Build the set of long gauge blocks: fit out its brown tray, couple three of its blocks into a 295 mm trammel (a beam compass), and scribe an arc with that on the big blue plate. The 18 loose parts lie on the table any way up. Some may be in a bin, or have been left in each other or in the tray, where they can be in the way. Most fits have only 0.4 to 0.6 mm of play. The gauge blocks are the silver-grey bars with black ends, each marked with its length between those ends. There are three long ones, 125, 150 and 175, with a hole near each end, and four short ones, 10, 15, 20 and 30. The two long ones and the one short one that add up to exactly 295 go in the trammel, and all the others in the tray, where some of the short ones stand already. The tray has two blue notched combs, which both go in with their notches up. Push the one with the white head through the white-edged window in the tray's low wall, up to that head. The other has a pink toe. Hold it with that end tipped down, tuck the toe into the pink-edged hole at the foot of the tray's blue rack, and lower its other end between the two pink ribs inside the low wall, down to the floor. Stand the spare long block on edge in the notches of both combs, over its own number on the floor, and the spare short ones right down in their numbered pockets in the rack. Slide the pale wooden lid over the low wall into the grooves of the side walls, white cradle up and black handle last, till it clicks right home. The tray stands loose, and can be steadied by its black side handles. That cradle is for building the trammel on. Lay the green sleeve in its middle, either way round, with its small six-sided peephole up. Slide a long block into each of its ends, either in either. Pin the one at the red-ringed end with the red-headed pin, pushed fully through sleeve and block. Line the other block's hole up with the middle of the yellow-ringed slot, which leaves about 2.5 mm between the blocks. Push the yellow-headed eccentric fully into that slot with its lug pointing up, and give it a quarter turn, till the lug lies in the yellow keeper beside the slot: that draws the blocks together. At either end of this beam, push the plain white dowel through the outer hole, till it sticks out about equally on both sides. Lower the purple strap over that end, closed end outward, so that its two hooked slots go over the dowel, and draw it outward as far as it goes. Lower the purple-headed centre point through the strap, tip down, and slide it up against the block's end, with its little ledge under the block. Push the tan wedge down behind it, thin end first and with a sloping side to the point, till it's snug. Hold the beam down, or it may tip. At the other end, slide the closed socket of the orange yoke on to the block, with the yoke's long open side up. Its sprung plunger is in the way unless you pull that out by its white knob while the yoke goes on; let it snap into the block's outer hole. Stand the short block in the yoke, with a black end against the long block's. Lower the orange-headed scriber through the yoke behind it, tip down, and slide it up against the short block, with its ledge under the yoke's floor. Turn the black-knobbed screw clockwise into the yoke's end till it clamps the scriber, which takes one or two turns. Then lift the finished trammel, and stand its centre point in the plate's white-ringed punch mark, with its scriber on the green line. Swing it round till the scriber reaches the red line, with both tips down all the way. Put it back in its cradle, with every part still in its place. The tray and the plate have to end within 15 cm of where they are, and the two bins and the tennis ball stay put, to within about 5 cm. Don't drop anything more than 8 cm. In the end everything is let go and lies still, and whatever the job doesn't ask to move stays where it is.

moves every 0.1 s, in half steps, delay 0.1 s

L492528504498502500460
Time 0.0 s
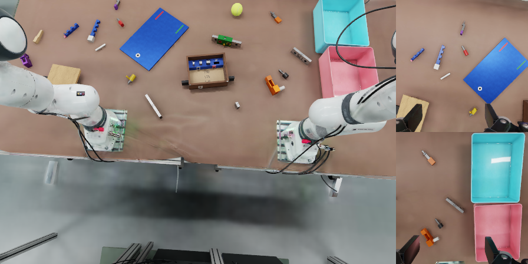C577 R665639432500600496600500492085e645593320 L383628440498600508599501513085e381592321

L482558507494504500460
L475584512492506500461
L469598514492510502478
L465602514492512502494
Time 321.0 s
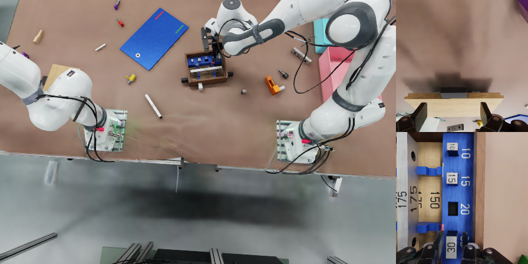C577 R528749409489599497484501599026e617616355 L286740376570570486518501598074e325621346

R510492495
R508494496
R504496496
hold
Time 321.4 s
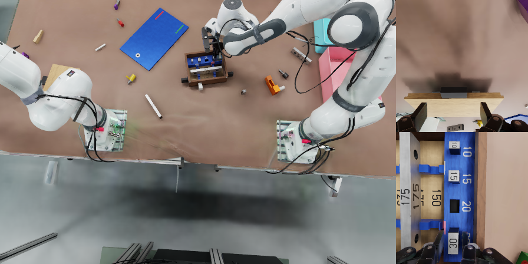C577 R529748409490599498484500599026e618615354 L286740376570570486518501598074e325621346

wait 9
R498502502
R498482502 L516516495
R500460504 L529530490
R504440504 L539542488
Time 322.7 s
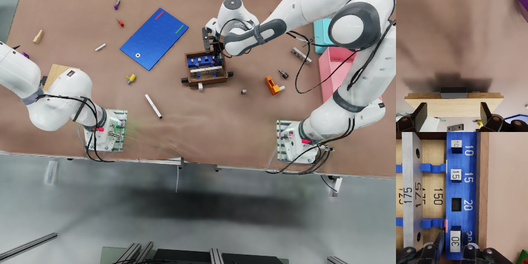C577 R530748408490599498484501599026e618614353 L286740376570570486518501598074e325621346

R506426506 L543544487
R510426505 L540538492
R510442505 L530524494
R510464503 L528520496
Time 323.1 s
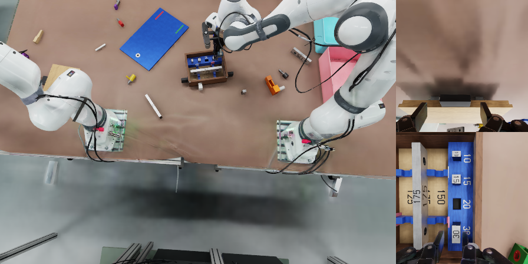C577 R530739409490599497485501599026e620611350 L291746374570570486518502598074e325621347

R508484502 L526518498
R508494500 L526518498
R508498500 L526516498
R508498500 L522510501
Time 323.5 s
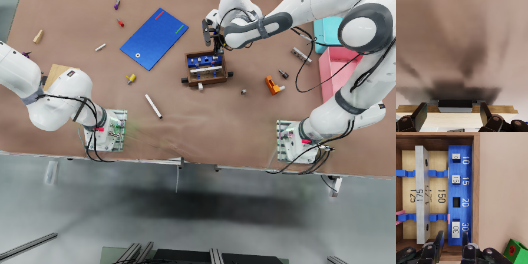C577 R530736409490600498485501599026e620610349 L293749374570570485518503598074e326621347

R506498500 L522510501506500502500
R506498500 L522510501506498502500
R504498500 L524512501506498502500
R504498498 L524508503506498502500
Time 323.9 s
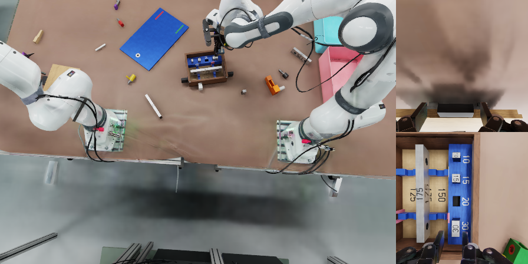C577 R530736409490600498484501599026e621610349 L294751373570570485519503598074e326621347

L520504505506498502500
L516500507506498502500
L514496507506498502500
L512494507506498502500
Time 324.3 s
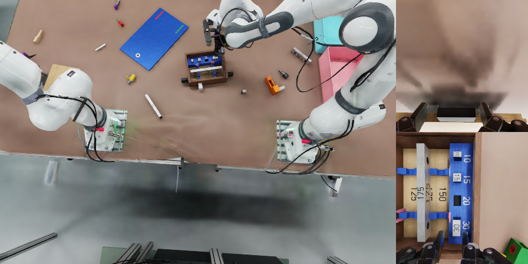C577 R531736409490600497484501599026e621610349 L295752373570570485519503598074e326621347

L512492507
L510492505
L508492504
L504496502
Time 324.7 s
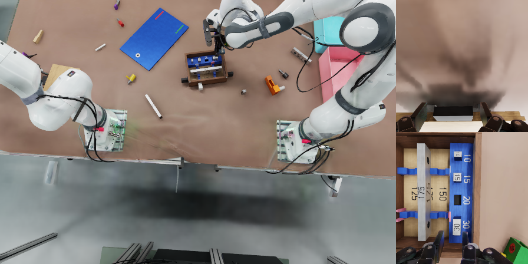C577 R531736409491600498484501599026e621609348 L297752373569571486519501598074e327620347

hold
hold
L496504498
L496504498
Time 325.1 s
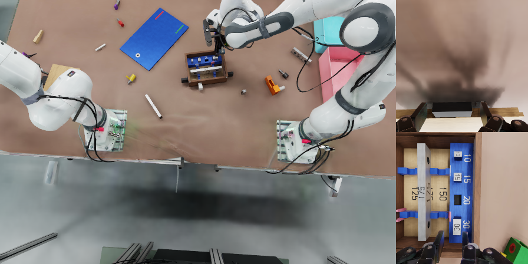C577 R531736409491600498484501599026e621609348 L298751373569571488518500598074e328619346

L496504500
L498504500
L498504502
L498504502
L498504500
L498504500500500498460
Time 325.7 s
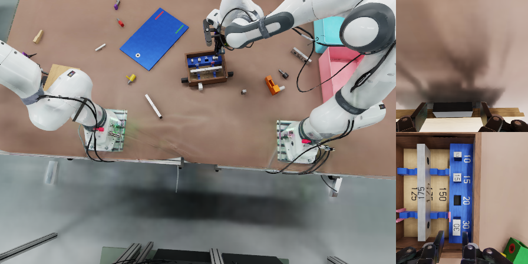C577 R531736409490600498484501599026e621609348 L297751373569571487518500598074e328619346

L498504500500500498460
L498504500500500500460
L496502502500500500460
L496502502500500500460
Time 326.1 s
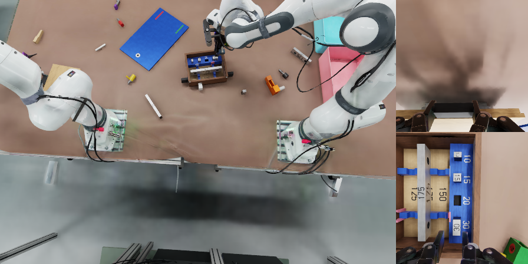C577 R531736409490600498484501599026e621609348 L298751373569571487518500598051e328619347

L496502502500500500460
L496502502500500500460
hold
hold
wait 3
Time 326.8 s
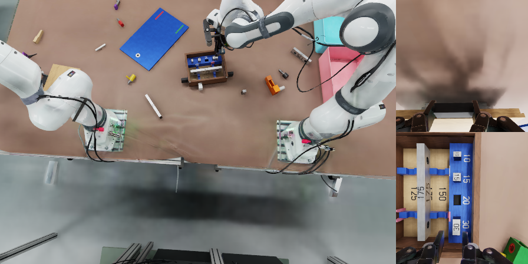C577 R531736409490600498484500599026e621609348 L298751373569571487518500598051e328619347

hold
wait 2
L498490504501500510490
L498480506503500520490
L500470508506500530490
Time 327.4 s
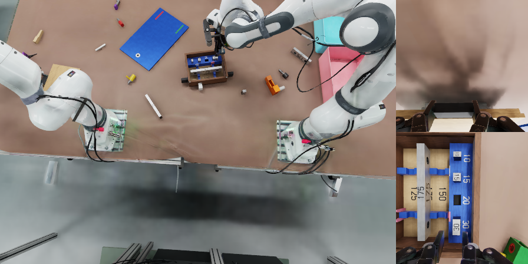C577 R531736409490600498484500599026e621609348 L297752373569571487518500598051e328618347

L506458506506500538490
L516448503506500542490
L524442499504498542490
L528440494505498544490
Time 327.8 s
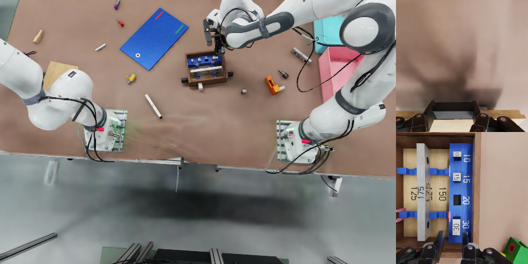C577 R531736409490600498484500599026e621609348 L294750377557581491519498598051e334613345

L531440490503498544490
L531440488503498546490
L531438488503498546490
L531436490503500548490
